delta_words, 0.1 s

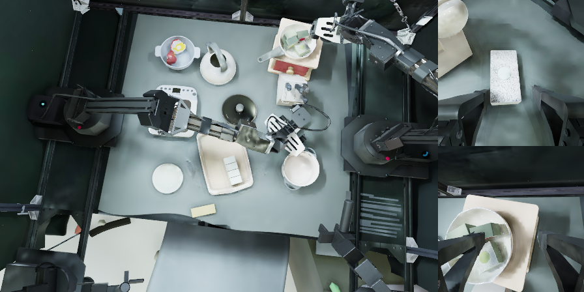R 325 881 535, -18 83 53, 97 23 -3, 62. L 269 1041 269, 59 71 39, 63 -10 -77, 55. Camera 1056, 1 98 20, 100 -1 0

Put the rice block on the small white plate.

R right 0 tipaway 0 L up 11 away 1 tipnear 1 ccw 1 close 1
